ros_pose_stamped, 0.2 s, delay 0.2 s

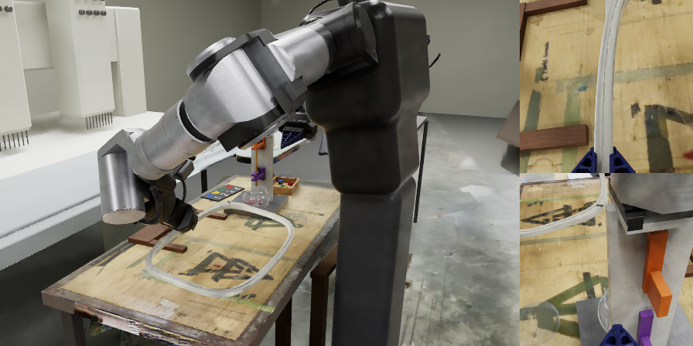R 272 -159 171, 1 95 -31, 100 -1 1, 0. L 259 301 97, 20 -80 -57, -98 -11 -19, 9. Camera -344 993 497, 49 -82 -30, -86 -52 0
right_pose: {position: {x: 0.2723, y: -0.1590, z: 0.1712}, orientation: {x: -0.573, y: -0.569, z: -0.421, w: 0.413}}
right_gripper: {position: 0.0000}
left_pose: {position: {x: 0.2594, y: 0.3013, z: 0.0971}, orientation: {x: 0.631, y: -0.621, z: 0.397, w: 0.243}}
left_gripper: {position: 0.0094}

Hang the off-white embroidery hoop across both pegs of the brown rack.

right_pose: {position: {x: 0.2725, y: -0.1589, z: 0.1715}, orientation: {x: -0.573, y: -0.570, z: -0.420, w: 0.413}}
left_pose: {position: {x: 0.2554, y: 0.2941, z: 0.1228}, orientation: {x: 0.615, y: -0.633, z: 0.420, w: 0.210}}
left_gripper: {position: 0.0000}
